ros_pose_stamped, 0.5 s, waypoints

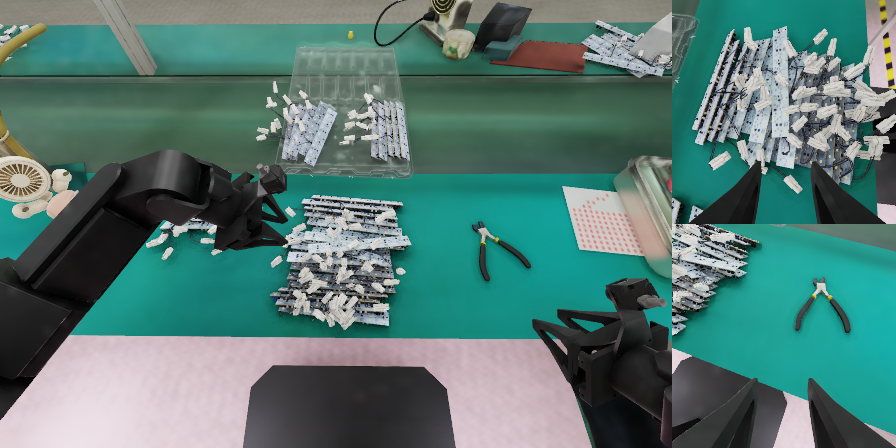R 306 -262 125, 67 24 -71, 34 -94 0, 38. L 447 122 128, 6 -63 -77, -100 -9 0, 38. Base. Camera 217 26 544, 50 1 -87, 1 -100 -1
right_pose: {position: {x: 0.3064, y: -0.2624, z: 0.1254}, orientation: {x: -0.910, y: -0.158, z: -0.377, w: 0.065}}
right_gripper: {position: 0.0383}
left_pose: {position: {x: 0.4466, y: 0.1217, z: 0.1276}, orientation: {x: 0.697, y: -0.634, z: 0.247, w: 0.227}}
left_gripper: {position: 0.0377}
base: {forward: 0.0000, left: 0.0000, turn_left: 0.000}

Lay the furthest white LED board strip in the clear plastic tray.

right_pose: {position: {x: 0.3064, y: -0.2626, z: 0.1251}, orientation: {x: -0.911, y: -0.158, z: -0.377, w: 0.064}}
right_gripper: {position: 0.0385}
left_pose: {position: {x: 0.4465, y: 0.1216, z: 0.1276}, orientation: {x: 0.697, y: -0.633, z: 0.247, w: 0.228}}
left_gripper: {position: 0.0379}
base: {forward: 0.0256, left: -0.0001, turn_left: 0.000}
